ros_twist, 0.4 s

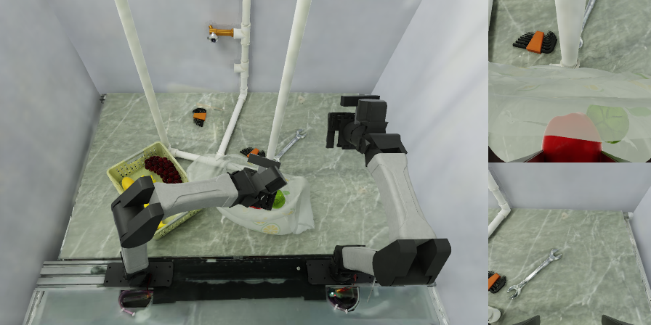R 337 -303 233, 75 1 -66, 2 -100 1, 74. L 211 -52 85, 55 -22 -81, -36 -93 1, 63. Camera -177 18 953, 52 -3 -86, -2 -100 3

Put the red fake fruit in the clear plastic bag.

right_twist: {linear: {x: 0.000, y: 0.000, z: 0.000}, angular: {x: 0.00, y: 0.00, z: 0.00}}
right_gripper: {position: 0.074}
left_twist: {linear: {x: 0.000, y: -0.001, z: -0.001}, angular: {x: 0.01, y: 0.00, z: 0.00}}
left_gripper: {position: 0.060}
